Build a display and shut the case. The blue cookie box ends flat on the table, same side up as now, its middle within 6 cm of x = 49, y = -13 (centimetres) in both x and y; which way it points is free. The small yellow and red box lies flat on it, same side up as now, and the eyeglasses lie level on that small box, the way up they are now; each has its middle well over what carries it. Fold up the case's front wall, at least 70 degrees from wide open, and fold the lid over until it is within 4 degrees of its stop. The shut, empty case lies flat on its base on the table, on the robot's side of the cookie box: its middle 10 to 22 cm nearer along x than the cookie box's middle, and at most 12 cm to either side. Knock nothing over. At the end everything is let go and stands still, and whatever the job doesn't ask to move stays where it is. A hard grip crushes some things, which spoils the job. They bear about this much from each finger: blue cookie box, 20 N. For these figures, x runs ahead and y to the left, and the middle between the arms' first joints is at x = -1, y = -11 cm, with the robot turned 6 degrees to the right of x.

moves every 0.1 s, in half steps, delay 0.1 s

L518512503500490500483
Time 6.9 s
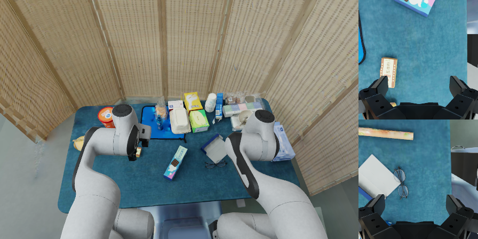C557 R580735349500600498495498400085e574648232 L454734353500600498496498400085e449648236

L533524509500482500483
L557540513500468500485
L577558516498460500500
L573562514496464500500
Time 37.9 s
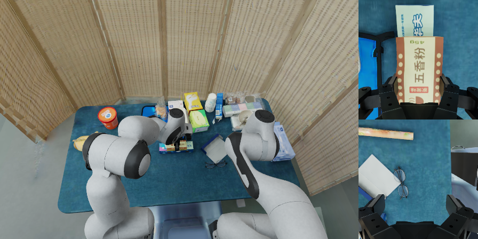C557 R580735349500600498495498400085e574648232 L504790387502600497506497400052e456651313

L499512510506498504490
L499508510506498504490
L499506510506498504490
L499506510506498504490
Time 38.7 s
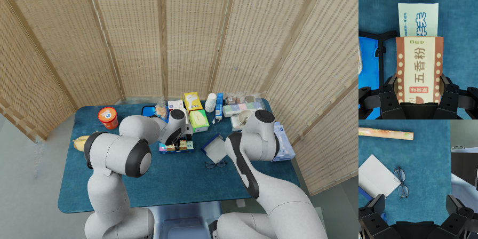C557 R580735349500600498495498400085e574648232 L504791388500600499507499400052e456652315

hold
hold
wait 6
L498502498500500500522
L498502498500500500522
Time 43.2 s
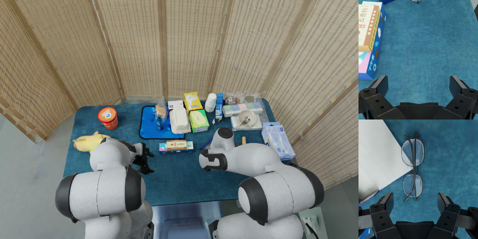C557 R558787361500600498515498401062e571641283 L473781354565576501507495400085e454641282

R489506507 L494486498509500483500
R492506505 L496488502511500487500
R494506505 L500488506509500489500
R498504504 L503490508509500491500
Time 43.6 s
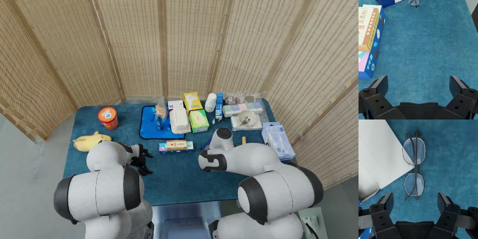C557 R557788361500600499514499401062e571641283 L471780352568573502507496400085e453641282

R500502504 L505488510509500491500
R500500504 L503490510509500493500
R500498504 L503490510509500493500
L503490510509498493500
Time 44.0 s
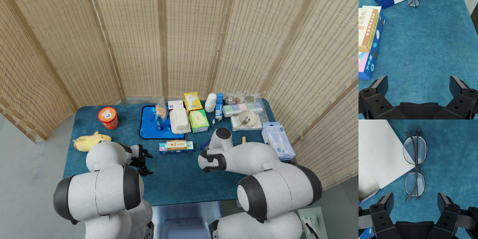C557 R556788362500600499514499401062e571642284 L472780352569572502506497400085e453641282

L503492510506498495500
L502494506
L502498504
hold
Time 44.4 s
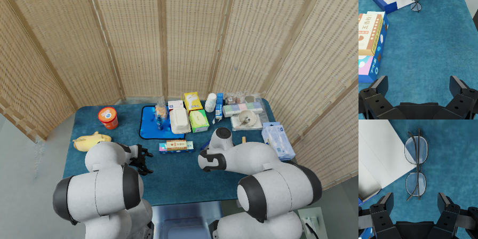C557 R556788362500600500514499401062e571642285 L472779353571571505507499400085e452640282

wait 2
R502522498
R502542498
R502544500
R502552500
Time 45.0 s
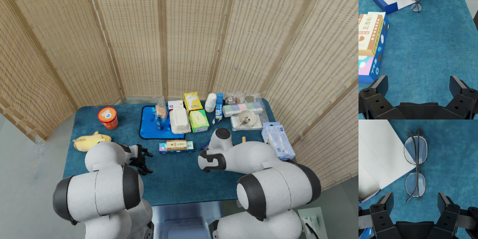C557 R556792362501600499515499401062e571643288 L472779353571571505507499400085e452640282

R504550502
R506544504
R505538506
R505532508
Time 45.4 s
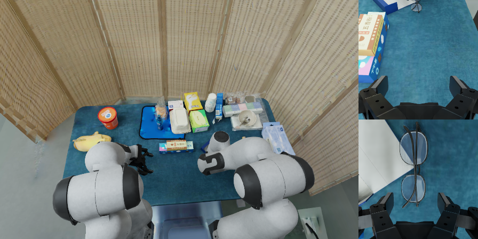C557 R556798361501600499515498401062e570644294 L472779353571571505507499400085e452640282

R505526508
R505524508
R505516508
R505516506
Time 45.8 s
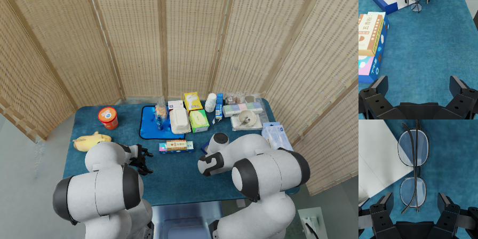C557 R556801361501600498515498401062e570646298 L472779353571571505507499400085e452640282

R505518506
R504514506
R504512506
R503506508
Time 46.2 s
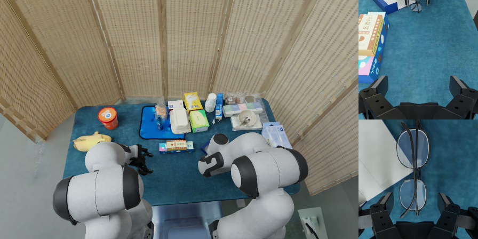C557 R556803361501600498514498401062e570647300 L472779354571571505507500400085e452640282

R503504508
R503500508
R504500506
R502500504
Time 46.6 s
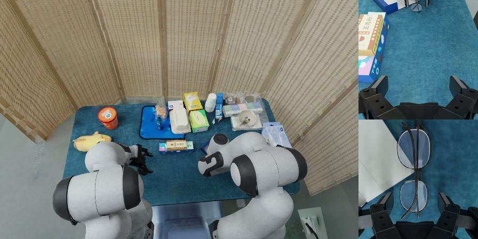C557 R557803362501600499514499401062e570647301 L472779354571571505507500400085e453640282

hold
hold
hold
hold
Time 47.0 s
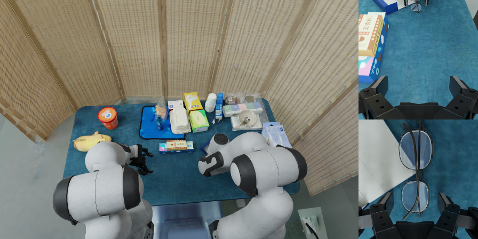C557 R557803362501600499514499401062e570647301 L472779354571571505507500400085e453640282

hold
hold
R502500500500500500460
R502500500500500500460
R502500500500500500460
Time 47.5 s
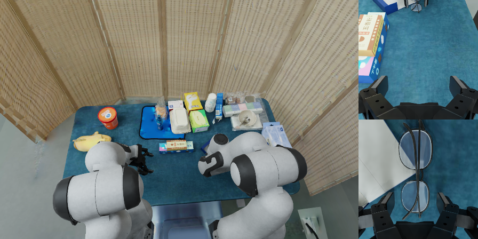C557 R557803362501600499514499401045e570647301 L472779354571571505507500400085e453640282

R500500500500500500460
R500500500500500500469
R500504496500500500482
R500504494500500500483
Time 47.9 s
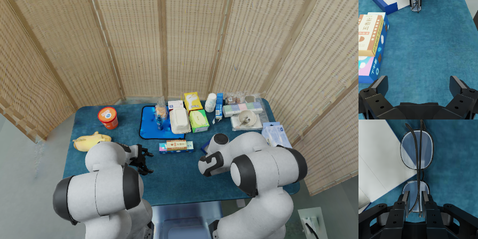C557 R557803363500600500514500401017e570647300 L472779354571571505507500400085e453640282

R500504494500500500483
R500504494500500500483
R500504494
R500504494
R500504494
R500504494
R500478500
R500452504
R499428508
R499404510
R499410510
R498428506
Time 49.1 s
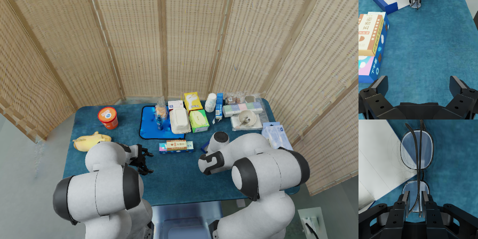C557 R557797364501600500513499401017e571645297 L472779354571571505507499400085e453640282

R496450500
R496468494
R497476492
R497478490
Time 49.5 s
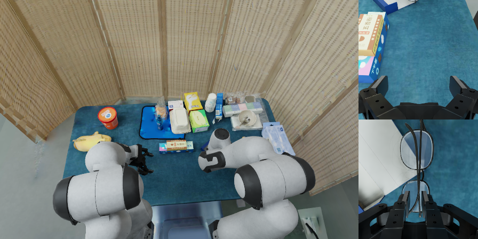C557 R556794365501600500513500401017e571644292 L472779354571571505507499400085e453640282

R498478494
R502480496
R504484498
R506492496
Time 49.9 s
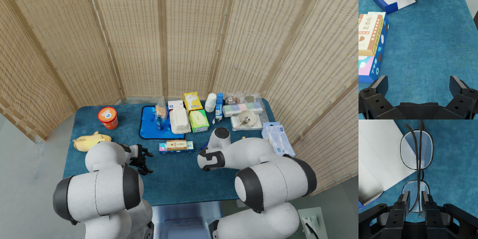C557 R556791364500600500514500401017e571643290 L472779354571571505507499400085e453640282

R504500496
R502506496
R500506498
R498506502
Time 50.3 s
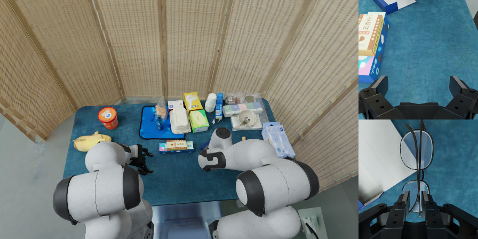C557 R557790363501600500514500401017e571642288 L472779354571571505507499400085e453640282

R498504504
R498504504
R498504504
R498504504
R498504504
R498504504
R498504504
R498504502
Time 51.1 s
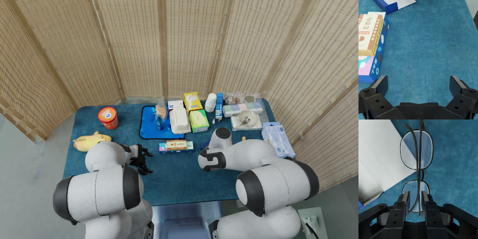C557 R557790364501600500514500401017e571643288 L472779354571571505507499400085e453640282

R498504502
R498504502
R498504502
hold
hold
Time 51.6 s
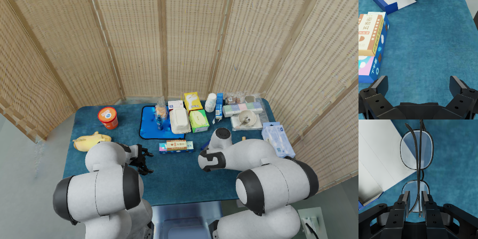C557 R557791364500600500514500401017e571643289 L472779354571571505507499400085e453640282

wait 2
R500498504
R479484512
R456470519
R434458527498502500490
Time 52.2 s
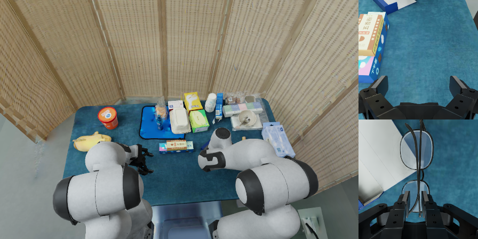C557 R555790365500600501515501401017e571643289 L472779354571571505507499400085e453640282

R420450528
R416444527498506500490
R416450527498506500490
R416456527498506500490
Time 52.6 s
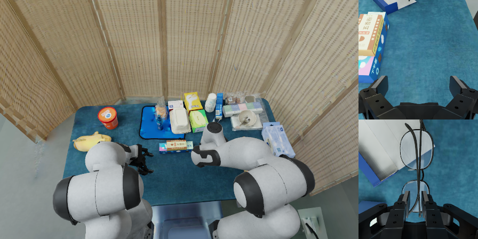C557 R543784370500600501515501401017e569643288 L472779354571571505507499400085e453640282

R416464527496506500490
R440476519496506498490
R438490521496506498490
R434500525496506498490
